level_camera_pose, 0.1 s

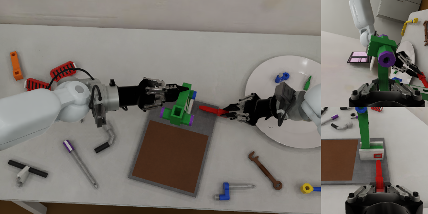R 190 1053 466, -69 69 21, 28 -1 96, 18. L 60 880 447, 97 17 16, -12 95 -27, 22. Camera 1092, 0 91 42, 100 0 0
R547763366431569521528499596018 L515720362597517516488595473022

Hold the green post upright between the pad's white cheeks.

R545764367431569520528500596000 L515720362597517516488595473000
